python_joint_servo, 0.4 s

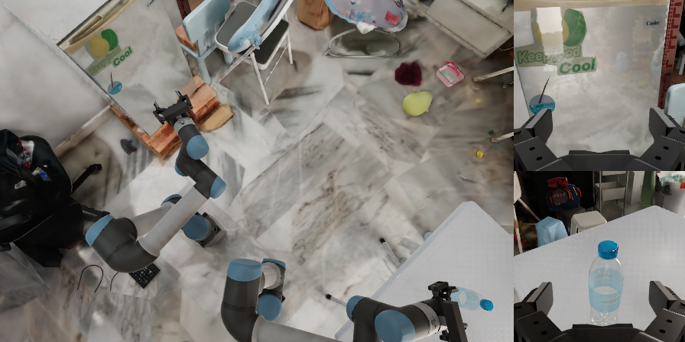R joints -233 -107 86 -132 -77 -6, 448 -543 1000, 69 -57 -44, -64 -77 0, 85. L joints -176 -118 115 -138 -19 -36, 297 634 894, 20 96 -20, 98 -21 -3, 85. Camera 162 -10 1843, 18 18 -97, 71 -70 0
right.servo_j([-4.074, -1.870, 1.498, -2.305, -1.352, -0.109])
right.gripper.move(0.085)
left.servo_j([-3.079, -2.059, 2.007, -2.410, -0.333, -0.625])
left.gripper.move(0.085)

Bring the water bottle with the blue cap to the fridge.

right.servo_j([-4.088, -1.853, 1.490, -2.330, -1.337, -0.111])
left.servo_j([-3.067, -2.054, 2.002, -2.412, -0.311, -0.654])
